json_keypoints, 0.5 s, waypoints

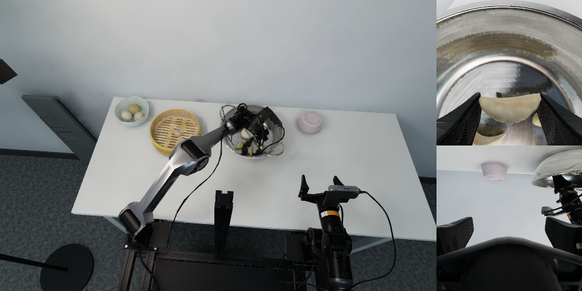R 186 -297 187, 97 1 -25, -3 100 -4, 99. L 463 -117 59, 38 -36 -85, -80 -59 -11, 56. Camera -188 26 981, 52 3 -86, 8 -100 1
{"right": {"points": [70.0, -298.3, 217.2, 187.7, -356.0, 189.5, 184.5, -237.0, 184.3]}, "left": {"points": [418.0, -74.1, 161.3, 433.0, -139.6, 54.8, 493.9, -94.3, 62.9]}}

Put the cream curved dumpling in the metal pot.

{"right": {"points": [70.0, -298.4, 217.3, 187.7, -356.1, 189.8, 184.6, -237.1, 184.4]}, "left": {"points": [429.1, -85.4, 122.5, 449.7, -146.7, 16.4, 500.6, -108.6, 23.6]}}
